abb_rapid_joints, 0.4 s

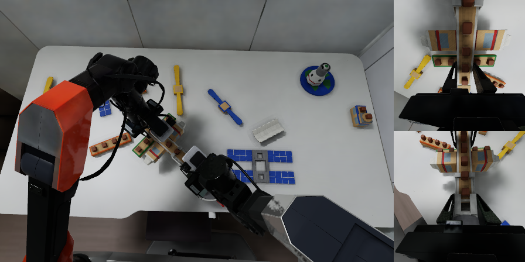R joints 49 124 -46 -45 -1 -3, 292 56 67, 47 62 -63, 80 -60 0, 39. L joints -19 137 -113 66 -13 110, 373 166 76, -16 -20 -97, -80 59 1, 31. Camera 178 23 690, 32 2 -95, 8 -100 0
T_ROB_R: MoveAbsJ [49.0,124.2,-45.8,-44.8,-0.7,-2.6], vmax, fine, tool0;
T_ROB_R: g_MoveTo 38.6;
T_ROB_L: MoveAbsJ [-18.5,137.4,-112.9,66.4,-13.4,109.5], vmax, fine, tool0;
T_ROB_L: g_MoveTo 31.2;

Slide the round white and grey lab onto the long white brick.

T_ROB_R: MoveAbsJ [49.1,125.8,-50.4,-42.2,-0.8,-2.5], vmax, fine, tool0;
T_ROB_R: g_MoveTo 0.0;
T_ROB_L: MoveAbsJ [-18.7,137.3,-112.8,66.4,-13.6,109.5], vmax, fine, tool0;
T_ROB_L: g_MoveTo 0.0;
